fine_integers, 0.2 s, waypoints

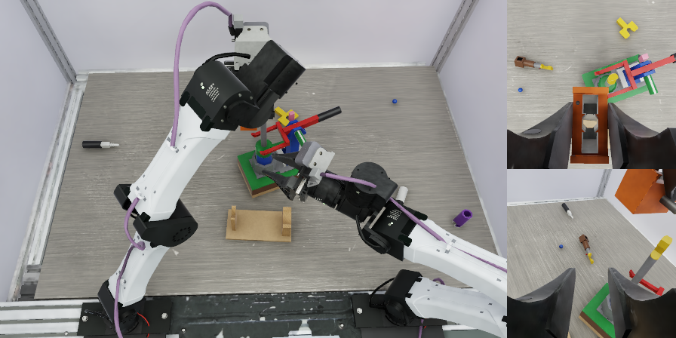R 222 -25 290, 53 85 4, 81 -52 26, 32. L 323 17 360, 81 1 -58, -1 -100 -3, 32. Camera -182 16 959, 51 -1 -86, -3 -100 -1
22189,-2546,29012,-15053,-11120,-18149,3218,32280,1749,35957,-27761,362,-14202,3207

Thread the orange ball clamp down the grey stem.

22195,-2549,28992,-15067,-11136,-18124,3256,33492,-1765,37774,-28511,-309,-16056,2102
